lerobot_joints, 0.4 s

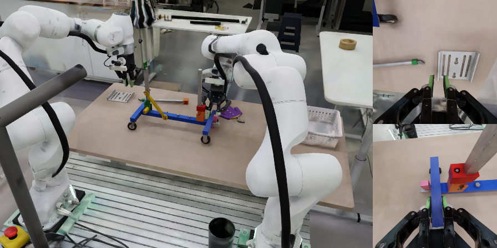R joints 23 41 4 -75 17 75 -153, 454 -87 62, -71 1 -70, 1 100 1, 23. L joints 62 40 -78 -108 43 112 149, 608 372 84, 0 0 -100, -6 100 0, 20. Camera -731 -326 829, 80 24 -55, 29 -96 0
{"right_j1.pos": 22.8, "right_j2.pos": 40.8, "right_j3.pos": 3.5, "right_j4.pos": -74.6, "right_j5.pos": 17.3, "right_j6.pos": 75.1, "right_j7.pos": -152.6, "right_grip.pos": 28, "left_j1.pos": 62.1, "left_j2.pos": 40.1, "left_j3.pos": -77.7, "left_j4.pos": -107.7, "left_j5.pos": 42.7, "left_j6.pos": 112.4, "left_j7.pos": 148.7, "left_grip.pos": 24}

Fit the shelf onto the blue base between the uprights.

{"right_j1.pos": 22.8, "right_j2.pos": 40.8, "right_j3.pos": 3.5, "right_j4.pos": -74.6, "right_j5.pos": 17.3, "right_j6.pos": 75.1, "right_j7.pos": -152.6, "right_grip.pos": 0, "left_j1.pos": 62.0, "left_j2.pos": 43.2, "left_j3.pos": -77.8, "left_j4.pos": -108.2, "left_j5.pos": 46.2, "left_j6.pos": 112.7, "left_j7.pos": 146.9, "left_grip.pos": 24}
